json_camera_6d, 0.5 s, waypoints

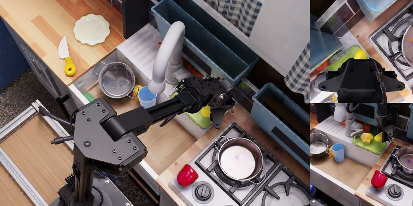R 132 15 853, 16 25 95, 7 96 -26, 28. Camera 844, 0 -40 -92
{"arm": {"position": [0.132, 0.015, 0.853], "rotation": [0.984, -0.110, -0.140, 0.070, 0.962, -0.263], "gripper": 0.028}}

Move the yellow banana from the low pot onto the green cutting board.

{"arm": {"position": [0.132, 0.012, 0.882], "rotation": [0.986, -0.100, -0.133, 0.067, 0.971, -0.231], "gripper": 0.024}}
